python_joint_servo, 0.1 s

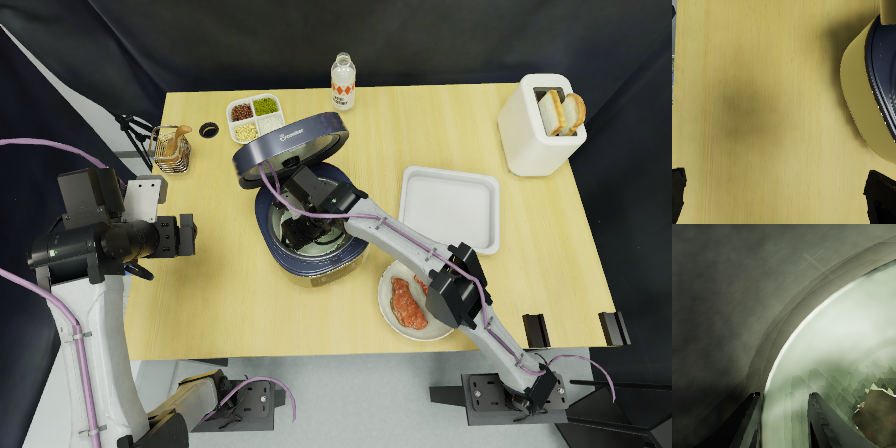R joints 49 145 136 -55 -23 19, 336 170 110, -4 56 -83, 57 -67 -47, 24. L joints 13 75 91 -78 6 12, 280 363 313, 47 0 -88, 0 -100 0, 90. Camera 17 57 939, 40 1 -92, -2 -100 -2
right.servo_j([0.849, 2.538, 2.369, -0.959, -0.399, 0.329])
right.gripper.move(0.024)
left.servo_j([0.231, 1.313, 1.580, -1.360, 0.106, 0.202])
left.gripper.move(0.090)

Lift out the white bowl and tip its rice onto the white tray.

right.servo_j([0.855, 2.545, 2.365, -0.978, -0.420, 0.314])
